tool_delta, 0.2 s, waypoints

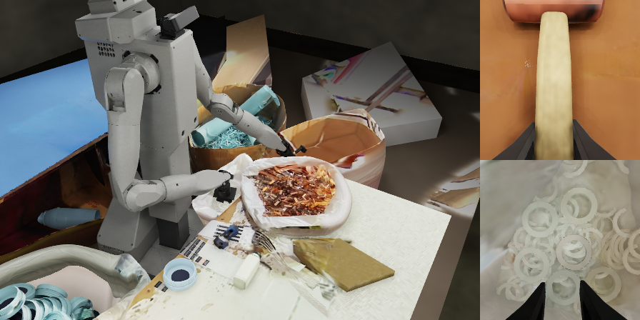R -66 1388 1672, 6 92 38, 98 2 -22, 29. L 334 1495 2108, 51 84 18, 34 0 -94, 31. Camera 1222, 0 56 83, 100 0 0

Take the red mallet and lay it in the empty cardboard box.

R500500500500500500501 L500499500501500500469
